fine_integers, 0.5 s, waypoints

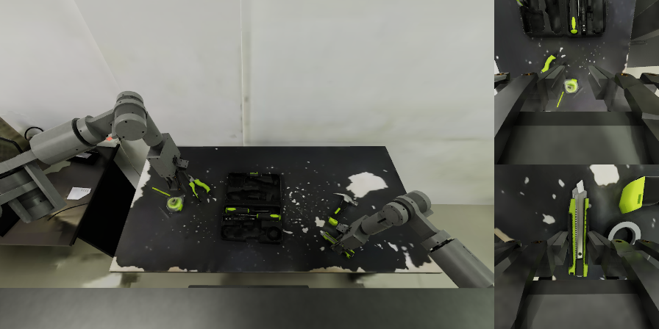R 393 -337 18, 10 11 -99, 75 -67 0, 29. L 530 221 229, -1 -14 -99, -100 7 0, 36. Base. Camera 107 0 919, 59 0 -81, 0 -100 0
39270,-33675,1804,-28092,-12579,-2014,2897,52987,22083,22870,20763,-22167,1419,3640,0,0,0

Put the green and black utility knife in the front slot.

39185,-31918,7591,-27196,-14289,-1832,0,52986,22087,22870,20781,-22164,1420,3750,1,0,-3
